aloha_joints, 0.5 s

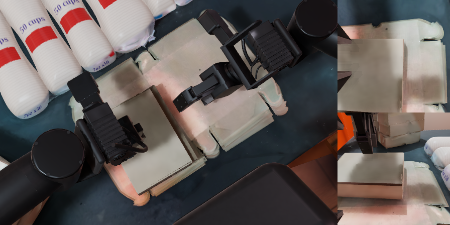R joints -14 -51 30 -104 -135 58 -30, 325 -92 124, 2 81 -59, -1 -59 -81, 104. L joints -79 39 -105 -117 158 9 70, 327 53 100, 0 -8 -100, -2 -100 8, 41. Camera 165 50 1074, 17 -11 -98, -53 -85 0
[-1.381, 0.678, -1.839, -2.034, 2.751, 0.165, 1.224, 0.39, -0.242, -0.892, 0.529, -1.813, -2.362, 1.021, -0.521, 0.97]

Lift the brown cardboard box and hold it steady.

[-1.392, 0.780, -1.857, -2.068, 2.720, 0.235, 1.188, 0.38, -0.211, -0.814, 0.540, -1.817, -2.294, 0.992, -0.483, 0.98]
